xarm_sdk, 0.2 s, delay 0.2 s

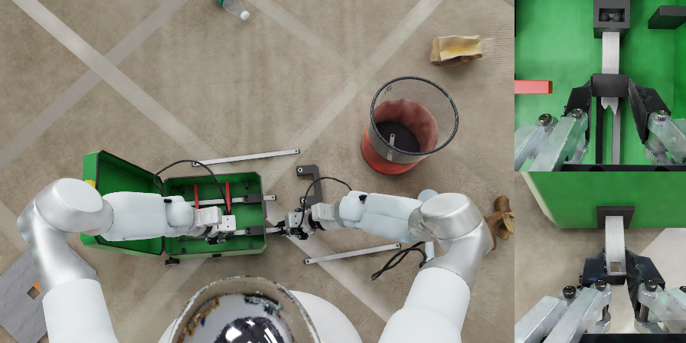R 354 -90 19, 2 72 -70, 100 -3 0, 14. L 358 43 31, -1 -42 -91, -100 3 0, 28. Camera 99 -10 1425, 30 -3 -95, -10 -99 0
right.set_servo_cartesian([353.7, -89.6, 19.4, -180.0, -45.8, 88.4])
right.set_gripper_position(130)
left.set_servo_cartesian([358.2, 42.9, 31.2, 179.9, -24.8, -91.6])
left.set_gripper_position(258)

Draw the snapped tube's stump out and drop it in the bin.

right.set_servo_cartesian([352.8, -136.4, 16.9, -180.0, -44.9, 88.3])
right.set_gripper_position(0)
left.set_servo_cartesian([359.0, 47.9, 29.6, 179.9, -24.1, -91.5])
left.set_gripper_position(140)
